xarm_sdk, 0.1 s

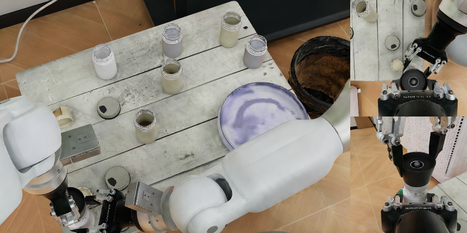R 399 253 402, 41 70 -58, 86 -50 0, 53. L 399 248 485, 1 0 -100, -100 1 -1, 61. Camera 123 156 1265, 42 -18 -89, -39 -92 0
right.set_servo_cartesian([398.6, 252.8, 402.4, 179.8, -54.6, 59.9])
right.set_gripper_position(444)
left.set_servo_cartesian([398.6, 248.0, 484.5, -179.5, -0.2, -90.3])
left.set_gripper_position(512)

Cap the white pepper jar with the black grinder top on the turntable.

right.set_servo_cartesian([398.6, 252.8, 402.4, 179.9, -54.7, 59.9])
right.set_gripper_position(103)
left.set_servo_cartesian([397.9, 249.0, 475.3, -179.5, 0.3, -90.6])
left.set_gripper_position(488)
